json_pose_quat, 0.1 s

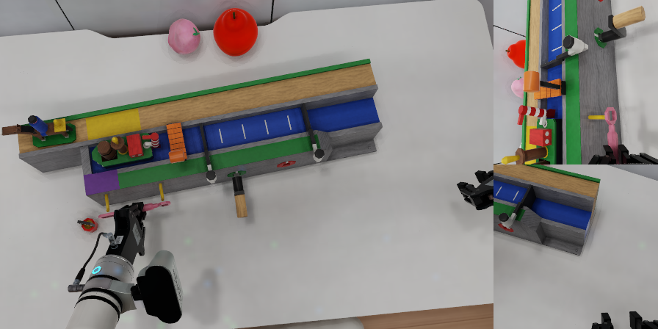R 291 -315 171, 32 14 -94, 41 -91 0, 28. L 323 209 92, 71 -14 -69, -71 -8 -70, 10. Camera 165 48 932, 25 -3 -97, -12 -99 0
{"right": {"position": [0.291, -0.315, 0.171], "rotation": [0.037, -0.962, -0.209, -0.175], "gripper": 0.028}, "left": {"position": [0.323, 0.209, 0.092], "rotation": [0.215, -0.656, 0.645, -0.327], "gripper": 0.010}}

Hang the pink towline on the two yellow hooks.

{"right": {"position": [0.291, -0.316, 0.171], "rotation": [0.037, -0.961, -0.210, -0.175]}, "left": {"position": [0.328, 0.211, 0.092], "rotation": [0.215, -0.652, 0.650, -0.327], "gripper": 0.000}}
